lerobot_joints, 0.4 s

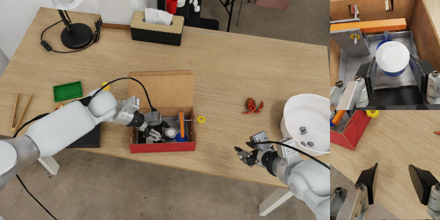R joints 83 35 -133 106 108 -20 -8, 562 -237 153, 53 36 -77, 55 -83 -1, 43. L joints -32 -61 90 -63 -74 5 48, 616 8 55, 9 -70 -70, -99 -13 1, 42. Camera 170 -43 1049, 48 7 -88, 15 -99 0
{"right_j1.pos": 83.2, "right_j2.pos": 34.8, "right_j3.pos": -132.6, "right_j4.pos": 105.6, "right_j5.pos": 108.2, "right_j6.pos": -20.3, "right_j7.pos": -7.6, "right_grip.pos": 43, "left_j1.pos": -32.2, "left_j2.pos": -60.7, "left_j3.pos": 89.5, "left_j4.pos": -63.2, "left_j5.pos": -73.5, "left_j6.pos": 5.0, "left_j7.pos": 48.2, "left_grip.pos": 41}

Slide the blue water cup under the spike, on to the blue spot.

{"right_j1.pos": 83.2, "right_j2.pos": 34.8, "right_j3.pos": -132.6, "right_j4.pos": 105.6, "right_j5.pos": 108.2, "right_j6.pos": -20.3, "right_j7.pos": -7.6, "right_grip.pos": 44, "left_j1.pos": -28.1, "left_j2.pos": -63.4, "left_j3.pos": 89.5, "left_j4.pos": -58.4, "left_j5.pos": -73.0, "left_j6.pos": 0.9, "left_j7.pos": 48.7, "left_grip.pos": 0}
